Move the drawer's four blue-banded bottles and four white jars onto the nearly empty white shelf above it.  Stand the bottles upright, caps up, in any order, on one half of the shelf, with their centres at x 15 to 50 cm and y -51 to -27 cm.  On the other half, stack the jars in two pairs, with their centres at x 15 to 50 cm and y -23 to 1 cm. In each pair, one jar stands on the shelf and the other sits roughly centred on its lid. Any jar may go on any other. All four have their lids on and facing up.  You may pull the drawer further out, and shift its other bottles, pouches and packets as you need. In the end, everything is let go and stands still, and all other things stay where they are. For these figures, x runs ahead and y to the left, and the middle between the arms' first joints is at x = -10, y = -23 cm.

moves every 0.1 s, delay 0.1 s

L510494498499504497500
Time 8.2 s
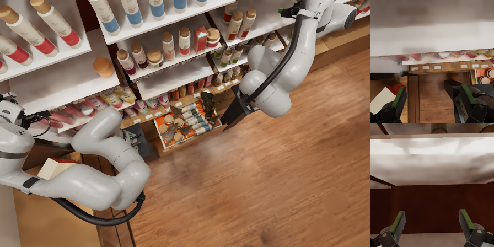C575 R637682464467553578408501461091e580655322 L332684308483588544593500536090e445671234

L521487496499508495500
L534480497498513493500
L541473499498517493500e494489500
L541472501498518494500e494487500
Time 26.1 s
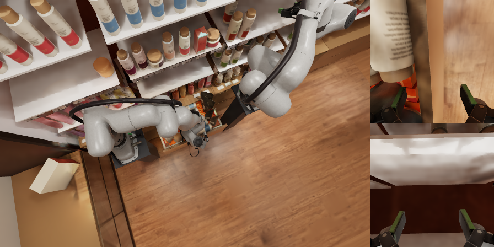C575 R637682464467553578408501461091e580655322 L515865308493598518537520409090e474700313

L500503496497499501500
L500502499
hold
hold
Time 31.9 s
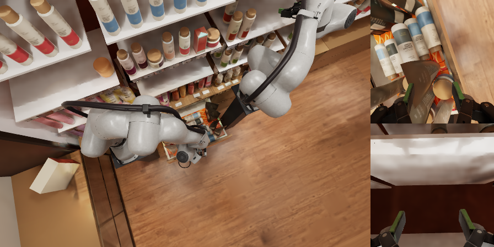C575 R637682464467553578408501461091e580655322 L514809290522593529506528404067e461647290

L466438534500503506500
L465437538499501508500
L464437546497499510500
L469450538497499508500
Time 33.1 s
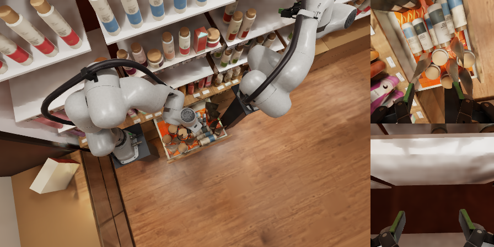C575 R637682464467553578408501461091e580655322 L504779325502599511509511401067e435625310

L501530534488495499500
L506538532489495498500
L507533522491497497500
L508535521493497496500
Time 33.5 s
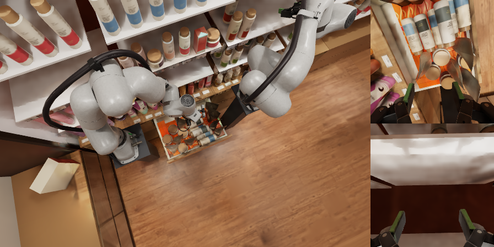C575 R637682464467553578408501461091e580655322 L503786335501600501515500401067e436629320

L509537521494496495500
L509539524495495494500
L507531520496497495500
L506534522498497495500
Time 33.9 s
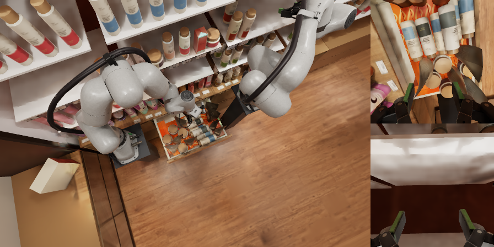C575 R637682464467553578408501461091e580655322 L506796340505600495520494402067e441638329

L506536523499496495500
L507540526501496495500
L504533522501497496500
L504536522502497497500
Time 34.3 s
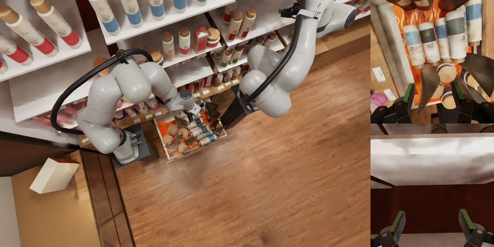C575 R637682464467553578408501461091e580655322 L508806346509599494525492404067e446646336

L505538522503496497500
L506542525505496497500
L505533520504496497500
L504537519506496498500
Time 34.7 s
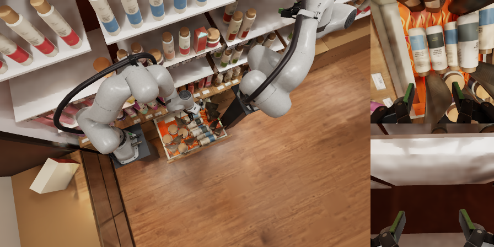C575 R637682464467553578408501461091e580655322 L509817351511599496529493405067e451656339

L503539518506496498500
L502543520508495498500
L502534517507496499500
L500534514507496499500
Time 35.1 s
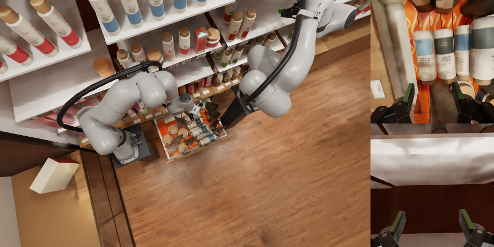C575 R637682464467553578408501461091e580655322 L510828354512599501533497406067e457666338

L500530513506497499500
L499527513506497499500
L498524513506497500500
L498521512505497500500
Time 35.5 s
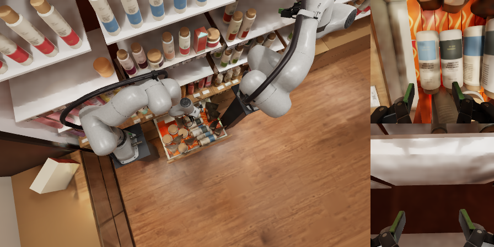C575 R637682464467553578408501461091e580655322 L510837355512599505536501407067e463675334

L498513511504498499500
L498510510503499499500
L497508510503499499500
L496507511503499499500
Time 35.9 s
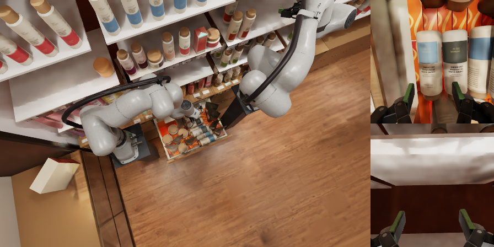C575 R637682464467553578408501461091e580655322 L511842356512599507537503407067e466680332

L496508510503499499500
L496509509503499499500
L496509508
L496506508
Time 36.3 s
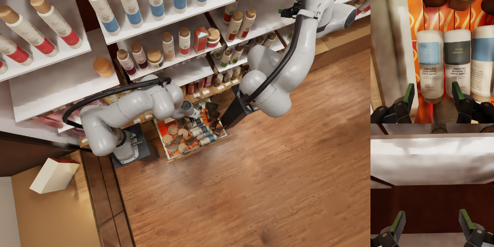C575 R637682464467553578408501461091e580655322 L511845356512599508537503407067e466683332

L497503509
L497500509
L496498509
L496498509
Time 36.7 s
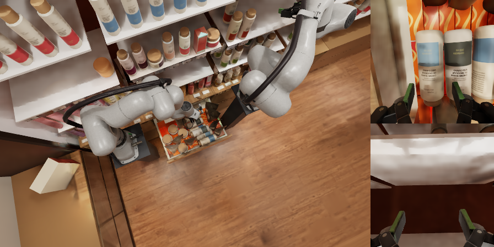C575 R637682464467553578408501461091e580655322 L511847356512599508537504407067e466684331

L495498509
L495498507
L496499503
L497499500
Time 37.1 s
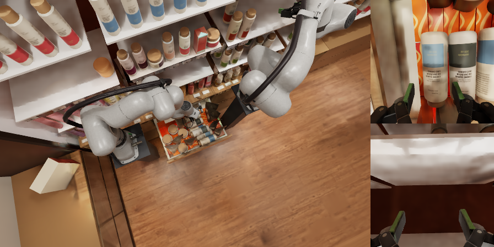C575 R637682464467553578408501461091e580655322 L510846359512599510538505407067e467685331

L497499498
L497499498
L497498498
L498498499
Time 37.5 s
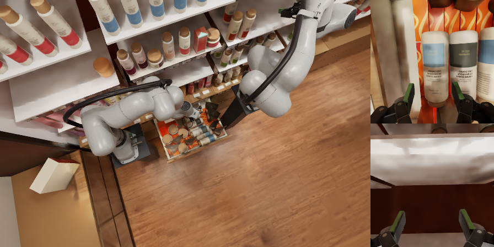C575 R637682464467553578408501461091e580655322 L510847359512599511538505407067e467685331

L499498500
L500498500
L500498500
L500498500
L500498500
L500498500
L500498500
L500498500
L500498500
L500505502
L501512504
L501519504
L501526504
L502532504
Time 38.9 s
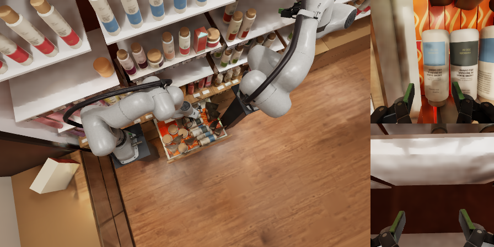C575 R637682464467553578408501461091e580655322 L509847359512599511538505408067e467686331

L503535504
L505530505
L505524505
L506517505
